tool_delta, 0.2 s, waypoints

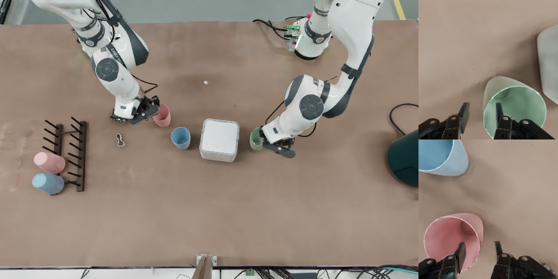R -266 947 460, 11 99 6, -85 13 -50, 40. L 231 962 348, -11 99 8, -94 -13 32, 36. Camera 1054, -2 94 35, 100 2 0

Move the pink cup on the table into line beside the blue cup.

R507497513501500499501 L500500500500500500501
